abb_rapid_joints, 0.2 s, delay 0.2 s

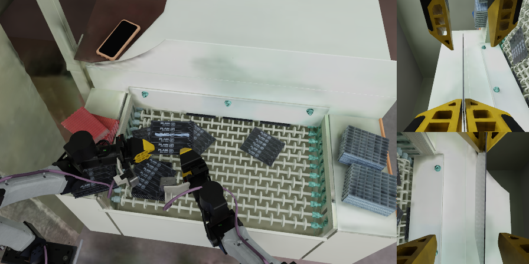R joints 39 61 21 38 5 -90, 285 -96 342, 82 57 -5, 4 4 100, 54. L joints -33 84 37 45 37 91, 289 3 357, 34 -94 -2, -1 2 -100, 2. Camera -147 -201 1213, 51 8 -86, 15 -99 0
T_ROB_R: MoveAbsJ [39.2,61.5,20.5,37.8,4.9,-90.4], vmax, fine, tool0;
T_ROB_R: g_MoveTo 54.0;
T_ROB_L: MoveAbsJ [-33.3,83.8,37.1,45.2,37.0,90.6], vmax, fine, tool0;
T_ROB_L: g_MoveTo 2.3;

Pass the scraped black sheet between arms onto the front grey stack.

T_ROB_R: MoveAbsJ [38.6,62.8,22.6,38.8,4.4,-90.5], vmax, fine, tool0;
T_ROB_R: g_MoveTo 14.4;
T_ROB_L: g_MoveTo 0.0;
